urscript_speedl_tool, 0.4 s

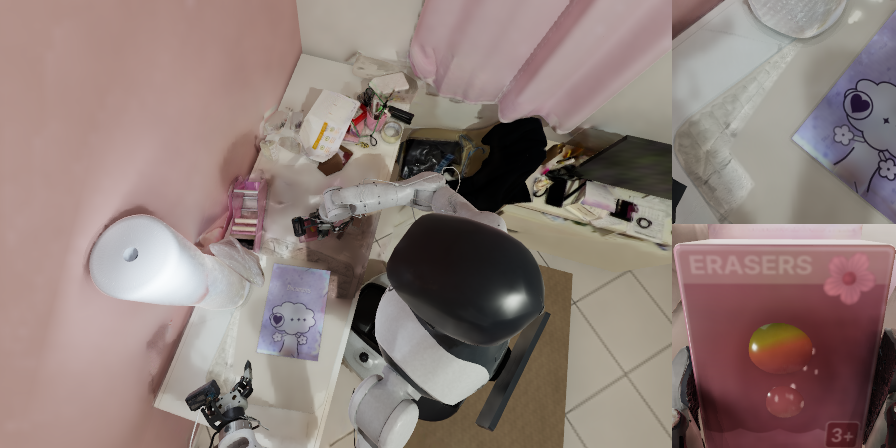R -72 1169 343, -33 94 -9, -25 0 97, 88. L -299 926 -150, -41 59 70, 85 -3 53, 120. Camera 1249, 0 96 30, 100 0 0

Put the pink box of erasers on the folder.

speedl(in_tool([0.059, -0.119, 0.016, 0.25, 0.00, -0.67]), a=5) # right
rq_move(109) # right
speedl(in_tool([-0.001, 0.000, 0.000, 0.00, 0.00, 0.00]), a=5) # left
rq_move(0) # left
